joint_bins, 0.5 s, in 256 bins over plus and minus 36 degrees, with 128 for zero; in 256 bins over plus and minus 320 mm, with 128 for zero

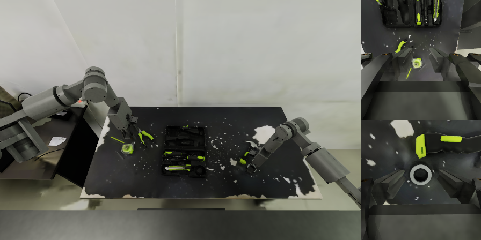R joints 108 -71 -101 -79 29 90 -23, 450 -379 27, 1 1 -100, 73 -68 0, 67. L joints 41 73 -41 -92 -55 96 22, 530 219 229, -1 -14 -99, -100 7 0, 36. Torso joints 77. Base. Camera 107 0 919, 59 0 -81, 0 -100 0

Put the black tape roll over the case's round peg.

128 127 127 132 127 124 127 238 128 128 128 128 128 128 128 129 128 128 128 128
